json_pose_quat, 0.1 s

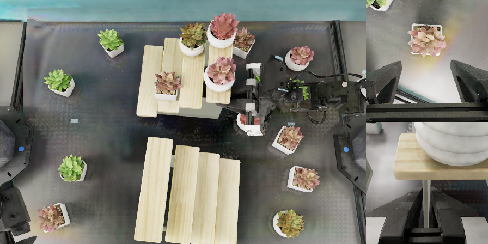R 97 -77 125, 7 92 -38, 100 -7 1, 7. L -171 320 121, 16 -30 -94, -88 -47 0, 60. Camera -166 21 811, 29 -2 -96, 1 -100 2
{"right": {"position": [0.097, -0.077, 0.125], "rotation": [0.376, -0.608, -0.568, -0.407], "gripper": 0.007}, "left": {"position": [-0.171, 0.320, 0.121], "rotation": [0.088, 0.844, -0.508, 0.145], "gripper": 0.060}}

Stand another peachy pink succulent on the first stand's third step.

{"right": {"gripper": 0.000}, "left": {"position": [-0.165, 0.310, 0.094], "rotation": [0.086, 0.845, -0.506, 0.147], "gripper": 0.061}}
